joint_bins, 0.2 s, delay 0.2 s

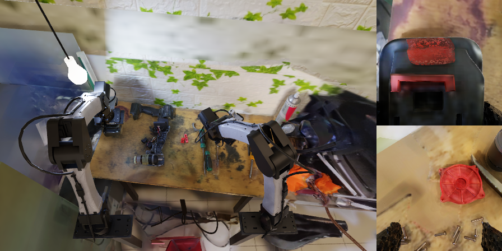R joints 31 113 69 -33 42 72, 388 -208 52, 48 -50 -72, -72 -69 -1, 67. L joints 2 116 86 -44 -1 0, 440 331 59, 25 3 -97, 4 -100 -2, 80. Camera -140 7 938, 53 -2 -84, -2 -100 1

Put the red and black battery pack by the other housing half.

128 128 128 129 128 127 185 128 128 127 126 127 128 176
